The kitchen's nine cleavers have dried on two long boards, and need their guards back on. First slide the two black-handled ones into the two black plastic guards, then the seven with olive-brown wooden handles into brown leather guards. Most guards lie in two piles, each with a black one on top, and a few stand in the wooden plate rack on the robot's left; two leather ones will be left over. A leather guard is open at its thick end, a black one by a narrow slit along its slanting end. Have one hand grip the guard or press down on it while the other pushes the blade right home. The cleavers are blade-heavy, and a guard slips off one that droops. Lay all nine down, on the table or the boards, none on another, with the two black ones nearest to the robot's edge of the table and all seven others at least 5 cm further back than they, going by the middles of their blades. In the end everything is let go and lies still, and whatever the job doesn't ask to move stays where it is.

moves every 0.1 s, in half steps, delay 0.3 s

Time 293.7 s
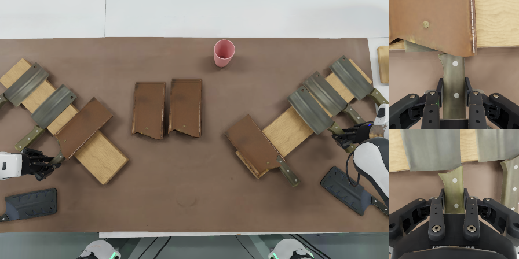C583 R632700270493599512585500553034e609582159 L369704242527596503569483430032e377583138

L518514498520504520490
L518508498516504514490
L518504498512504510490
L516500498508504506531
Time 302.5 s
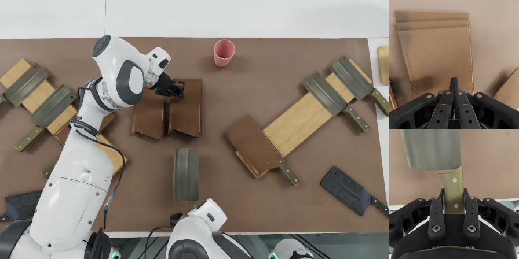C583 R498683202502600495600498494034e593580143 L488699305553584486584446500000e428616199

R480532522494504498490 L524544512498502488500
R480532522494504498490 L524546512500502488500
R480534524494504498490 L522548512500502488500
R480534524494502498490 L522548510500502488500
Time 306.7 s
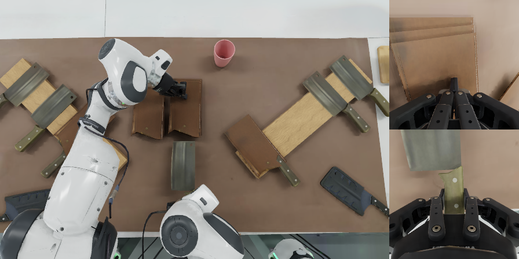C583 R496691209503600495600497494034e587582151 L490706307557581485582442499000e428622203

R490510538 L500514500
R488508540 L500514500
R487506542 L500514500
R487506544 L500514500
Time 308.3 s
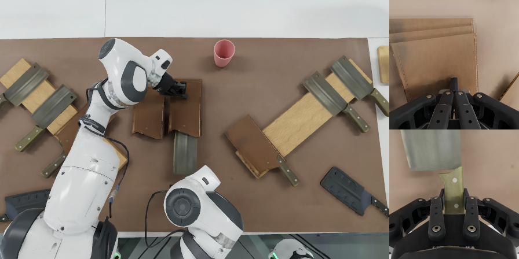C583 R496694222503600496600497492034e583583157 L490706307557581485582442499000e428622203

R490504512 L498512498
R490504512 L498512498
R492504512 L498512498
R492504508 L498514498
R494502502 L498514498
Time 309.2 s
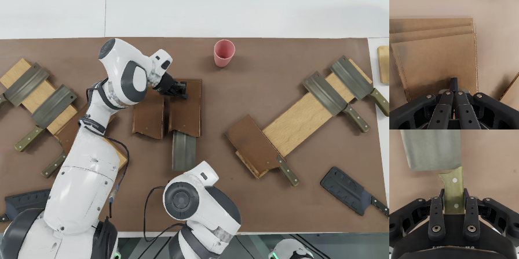C583 R495694224502600496600498492034e582584159 L490706307557581485582442499000e428622203

L498514498
R498504514 L498512498
R500508532 L498512498
R501512558 L498512498
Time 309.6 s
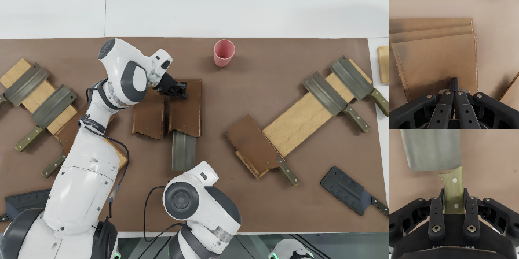C583 R495694224502600496600498492034e581584159 L490706307557581485582442499000e428622203

R501516578 L498514498
R501520592 L498514498
R499520596 L498514498
R497520596 L498514498
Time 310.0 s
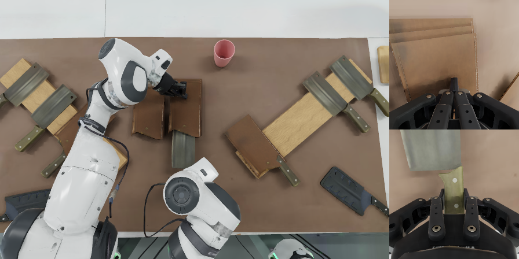C583 R495695229502600496600498492034e580585162 L490706307557581485582442499000e428622203

R497518594 L498514498
R497516590 L498514498
R499512586 L498512498
R501506560 L498514498
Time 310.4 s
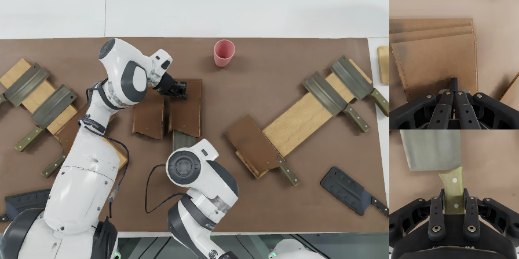C583 R495699245501600497600499492034e575589170 L490706307557581485581442499000e428622203

R501504552 L498514498
R503502544 L498514498
R504498534 L498512498
R506498532 L498512498
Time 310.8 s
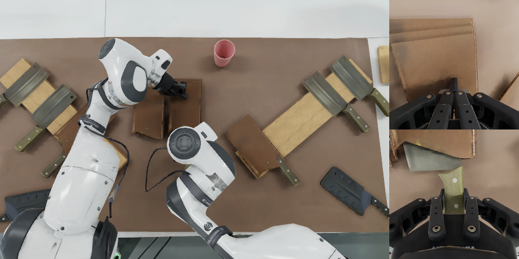C583 R494701254500600497600499492034e572593176 L490706307557581485581442499000e428622203

R508498532 L498512498
R508498524 L498512498
R508498524 L498512498
R506498524 L498512498
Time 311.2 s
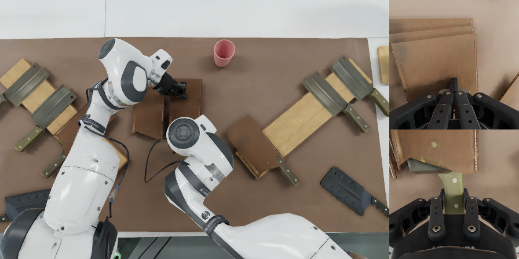C583 R494702259501600496600499492034e571595179 L490706307557581485581442499000e428622203

R508500526 L498512498
R508500526 L498512498
R508500526 L498512498
R508500524 L498512498
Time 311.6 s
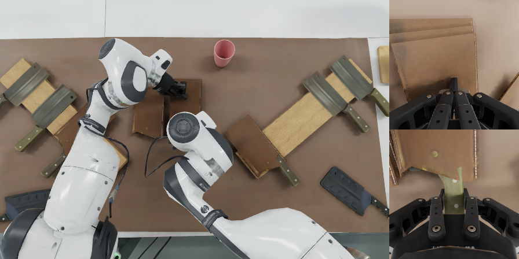C583 R494703262500600496600499492034e570597181 L490706307557581485581442499000e428622203

R508498518 L498512498
R508498512 L498512498
R508498510 L498512498
R508498510 L498512498
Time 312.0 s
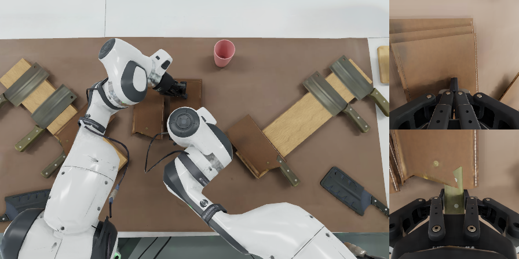C583 R494703264501600496600499492034e569598182 L490706307557581485581442499000e428622203

R506498510 L498512498
R506498510 L498512498
R506498510 L498512498
R506500510 L498512498
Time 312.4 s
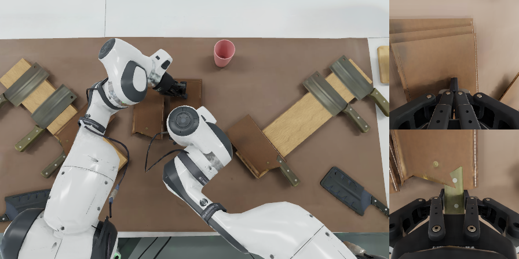C583 R494703264501600496600499493034e569598182 L490706308557581485581442499000e428622203

R506500510 L498512498
R504500510 L498512498
R504500508 L498512498
R504500508 L498512498
R504500508 L498512498
R504500508 L498512498
R504500508 L498512496
R504500508 L498512498
R504500508 L498512496
R504500508 L498512496
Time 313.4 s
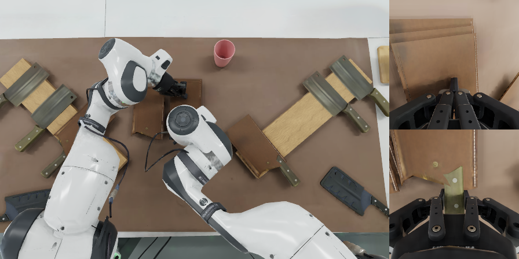C583 R494703264502600496600498493034e569598182 L490706308557581485581442499000e428622203

R502500508 L498512496
R502500508 L498512496
R502500506 L498512496
R502500506 L498512496
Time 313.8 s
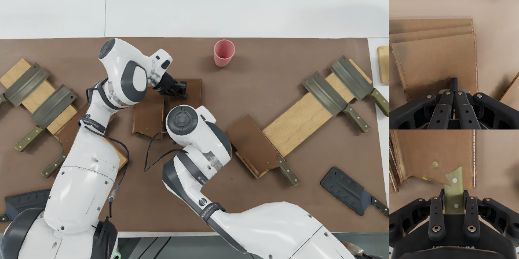C583 R494703264502600496600498493034e569598182 L490706308557581485581442499000e428623203

R502500506 L498512496
R502500506 L498512496
R502500506 L498512494
R502500506 L498512494
R502500506 L498512494
R502500506 L498512494
R502500504 L498512494
R502500504 L498512494
R502500504 L498512494
R500500504 L498498496
R500500502 L498484496
L500470498
L498456498500500500500
R498502498 L490444498
R494502490 L482430502
R488498484498498508490 L454422499500500502500
R486494484498500516490 L428418493502502506500
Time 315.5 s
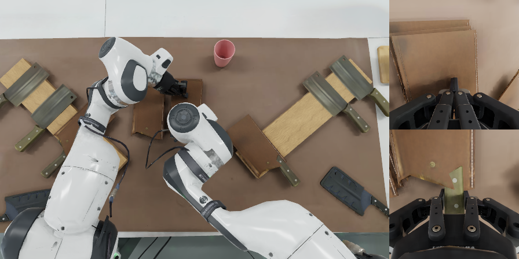C583 R496703267502600497600497492034e569599183 L491704308558580485581442498000e428622203

R484492484498502524490 L410420487502504508500
R486490478496502530490 L396434473506508510540
R490486472494502532490 L390452461508510512540
R494480464494502534490 L387466449508512514540
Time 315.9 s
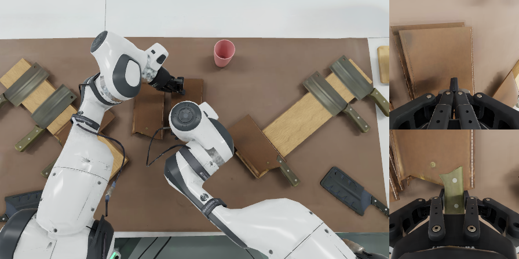C583 R495703269499600498600501490034e569599183 L486697310558580485581441497000e426620203

R495478456494500528490 L411472449504510512540
R495478454496500528490 L413472447506510512537
R493478452496500530490 L407472445506510512525
R493476452496502534490 L395474443508512512513
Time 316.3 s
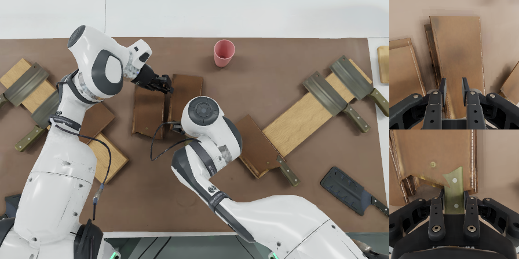C583 R494703272486599498598514487034e571598183 L472694308554583486583444490038e422615201

R495478450496500528490 L413472451508508510500
R495478450496500528490 L411472449508508510500
R493476450496500530490 L407474449510508512500
R491476452496500532490 L397476447510510514500
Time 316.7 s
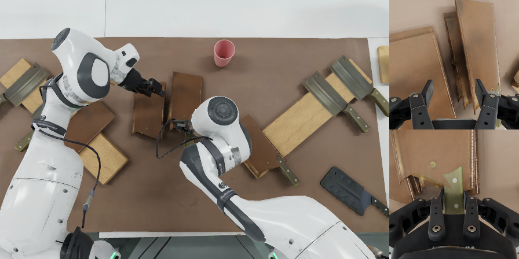C583 R494702272473596499595526485034e575596182 L461694305550585485584448484063e419610197

R493478450496498526490 L415476451508508512500
R493478450498500524490 L415474449508508510500
R491478450498500526490 L409476449510510512500
R491478450498500530490 L399476447510512512500
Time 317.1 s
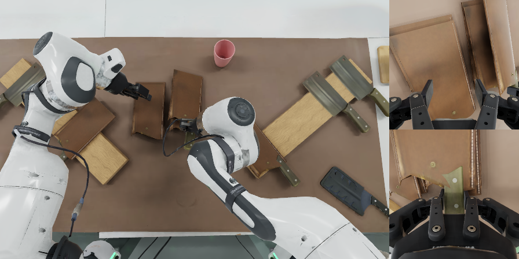C583 R494700273462592499591538483034e577594181 L449693301546588486585452478063e417605194

R493480450498498524490 L417476451508508510500
R495480450498500524490 L415474449508508510500
R493478450498500524490 L411476449510510510500
R493478450498502528490 L401478447512512512500
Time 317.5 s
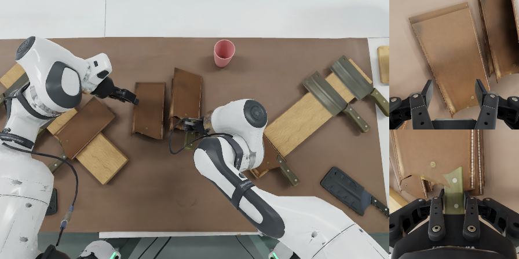C583 R493700273452587500586548481034e579593181 L438693298542590487585456472063e414601190

R493480450498500522490 L419478451510510510500
R495480450498500522490 L417476449508510508500
R493478450498500522490 L413476447508510510500
R493478452498500524490 L401478445510512510500
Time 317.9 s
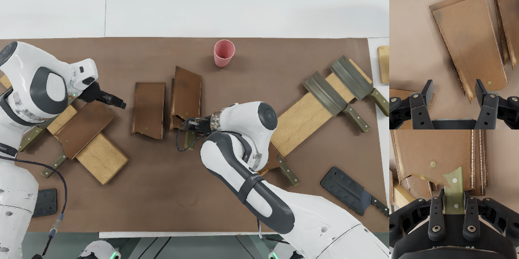C583 R493699273442582502580557479034e581592180 L426693295538592489585461466063e411597187

R493480450498500520490 L419478451510508508500
R493480450498500520490 L419478449510510508500
R493480450498500520490 L415478447510510510500
R493480452498500522490 L407480443510512510500
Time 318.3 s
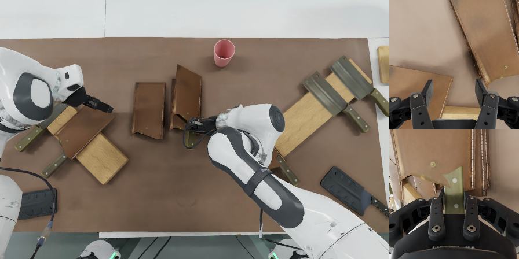C583 R493698274435576503574564478034e582592180 L414692292534594491585465460063e407594183

R493480450496500518490 L425480449508510508500
R493480450496500520490 L423480447508510506500
R493478450496500522490 L419480447510512508500
R495478450496500524490 L407482447510512510500
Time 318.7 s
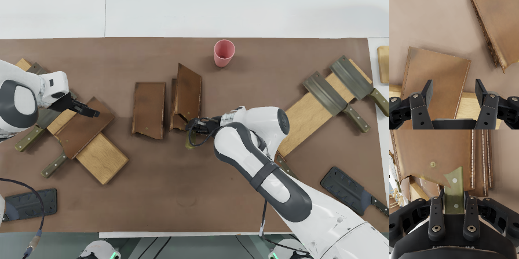C583 R493697274430571505568569477034e583592180 L403691288530595493584470455063e404592180

R495478450496498520490 L427482451508510508500
R495478450496498518490 L427482449510510508500
R493478450496500520490 L423482449510512508500
R491478450496500522490 L413482445512514508500
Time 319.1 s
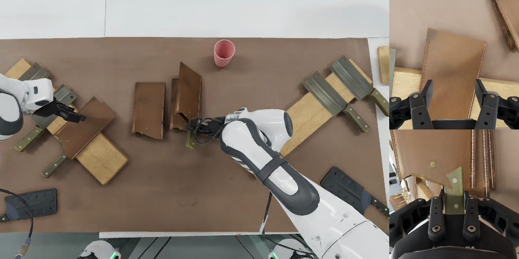C583 R494696274424564506562575476034e584592181 L390691284526596495583475449063e400589176

R491480450496500518490 L429482449508510506500
R491478450502498514490 L427482449510510506500
R491476450506498512490 L425482449510512508500
R491474450510498512490 L415484447510514510500
